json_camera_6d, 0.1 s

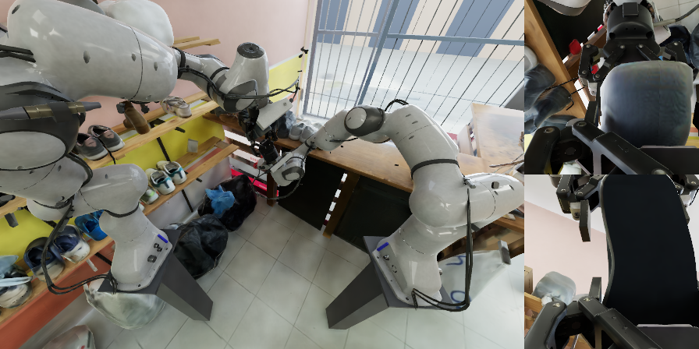R -21 -200 836, -42 -70 -57, 72 -64 26, 79. L -11 -197 785, 5 33 94, -75 63 -19, 89. Camera 716, -2 -72 -69
{"right": {"position": [-0.021, -0.200, 0.836], "rotation": [0.549, 0.304, -0.778, 0.721, -0.643, 0.258], "gripper": 0.079}, "left": {"position": [-0.011, -0.197, 0.785], "rotation": [0.658, 0.698, -0.282, -0.752, 0.632, -0.187], "gripper": 0.089}}

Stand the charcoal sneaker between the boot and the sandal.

{"right": {"position": [-0.021, -0.200, 0.836], "rotation": [0.550, 0.304, -0.778, 0.721, -0.643, 0.258], "gripper": 0.039}, "left": {"position": [-0.009, -0.197, 0.787], "rotation": [0.665, 0.698, -0.266, -0.746, 0.641, -0.182], "gripper": 0.049}}
